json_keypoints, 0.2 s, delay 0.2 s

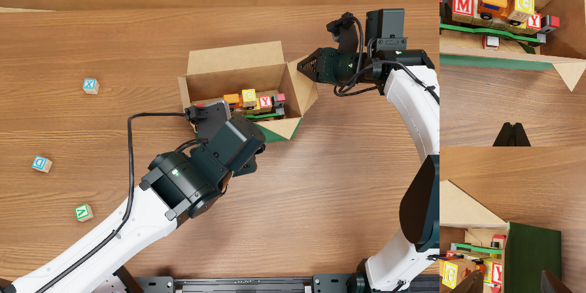R 460 -153 173, 43 58 -69, 16 -80 -58, 35. L 264 15 226, 55 -26 -80, 11 -92 38, 0. Camera 37 37 882, 33 1 -94, -2 -100 -1
{"right": {"points": [409.1, -222.4, 256.1, 456.0, -130.8, 188.6, 464.6, -174.7, 157.2]}, "left": {"points": [198.3, 45.9, 321.1, 265.0, 5.3, 229.5, 262.8, 23.7, 221.9]}}

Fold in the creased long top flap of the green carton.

{"right": {"points": [410.3, -220.4, 254.3, 457.1, -128.7, 186.8, 465.4, -173.1, 154.9]}, "left": {"points": [198.3, 45.9, 321.2, 265.0, 5.3, 229.6, 262.8, 23.7, 222.0]}}
